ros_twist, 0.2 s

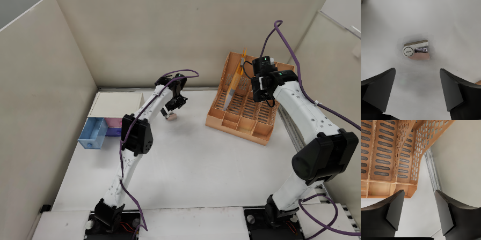R 416 -344 263, 58 -53 -61, -26 -84 48, 54. L 507 82 88, 46 19 -87, 55 -83 11, 81. Camera -124 53 795, 62 -2 -78, -3 -100 0

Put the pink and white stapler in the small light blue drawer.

right_twist: {linear: {x: 0.000, y: 0.000, z: 0.000}, angular: {x: 0.00, y: 0.00, z: 0.00}}
right_gripper: {position: 0.055}
left_twist: {linear: {x: 0.081, y: -0.015, z: -0.087}, angular: {x: -0.11, y: -0.25, z: -0.05}}
left_gripper: {position: 0.082}
